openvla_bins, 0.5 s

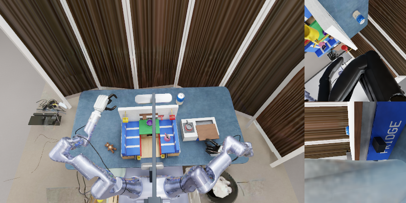R 400 294 1317, -49 -67 56, 2 63 78, 35, tips -19 91 125, -33 120 145, -31 77 88, -46 80 76, -61 81 63. L -242 6 1171, 87 3 50, 11 -99 -13, 49, tips 21 88 122, 42 130 141, 32 81 73, 48 82 65, 64 82 55. Camera 1389, 0 -51 -86

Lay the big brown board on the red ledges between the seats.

124 124 132 128 127 127 89 128 128 128 128 128 128 128 128 128 128 128 128 128 128 128 128 128 128 128 128 128 131 128 128 128 128 128 128 128 128 128 128 128 128 128 128 128
